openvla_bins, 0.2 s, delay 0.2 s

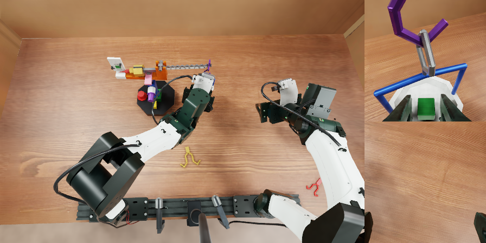R 311 -64 703, -17 -36 92, 97 -24 8, 92. L 79 -127 717, 34 -69 64, 93 35 -12, 26. Camera 785, -1 -32 -95

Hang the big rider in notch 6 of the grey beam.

128 128 128 128 128 128 251 126 130 126 128 128 128 72
